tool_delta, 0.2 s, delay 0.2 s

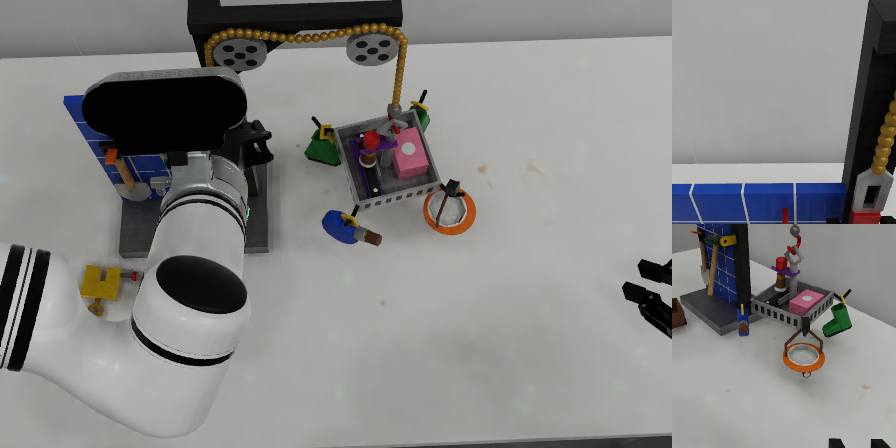R 281 650 222, -63 58 52, 64 0 77, 21. L -102 588 348, -6 64 76, 100 0 8, 27. Camera 794, 0 92 40, 100 0 0

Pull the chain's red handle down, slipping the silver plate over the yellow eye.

R500500500500500500501 L499500500500500500476
